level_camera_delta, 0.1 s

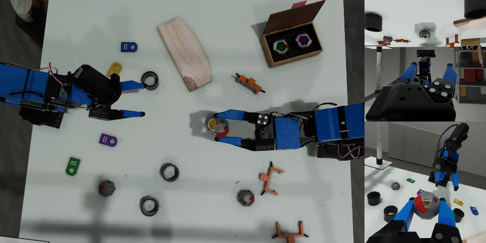R 76 554 78, -98 18 -4, -8 -21 97, 35. L -87 599 132, 89 44 -13, 13 1 99, 49. Camera 722, 0 99 16, 100 0 0

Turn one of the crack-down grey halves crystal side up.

R504511492492500485465 L500500500500500500501
